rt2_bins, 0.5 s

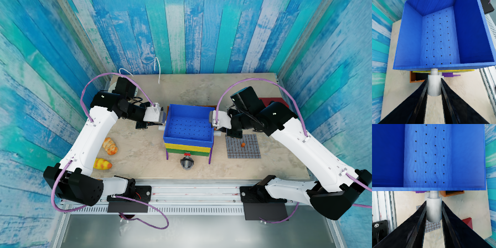R 222 -100 248, 29 46 -84, 96 -11 27, 23. L 249 146 250, 14 -66 -74, -96 11 -27, 23. Camera -108 22 852, 49 3 -87, 1 -100 -2

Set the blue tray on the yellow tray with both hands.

0 128 128 120 128 128 128 255 129 128 120 128 128 128 255
